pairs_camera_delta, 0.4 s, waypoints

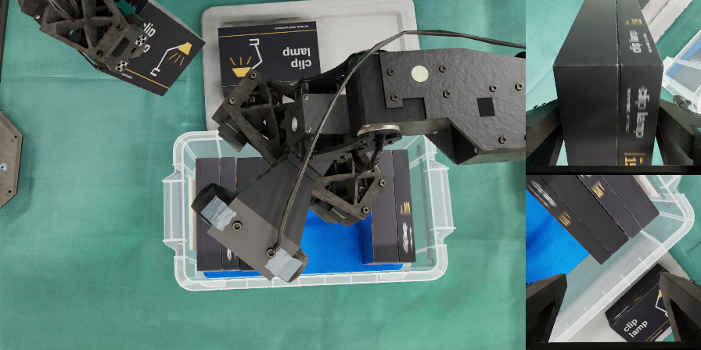R 7 -8 536, -31 21 93, -77 -62 -12, 64. L -154 -156 590, 31 7 95, 70 66 -28, 52. Camera 790, -1 -18 -98

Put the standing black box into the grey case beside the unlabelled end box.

R: position x=+11 y=-46 z=-56 rotation rx=-18.1 ry=-11.3 rz=+40.0 grip=+1 | L: position x=+51 y=+77 z=-70 rotation rx=+15.0 ry=+25.7 rz=+31.4 grip=-41
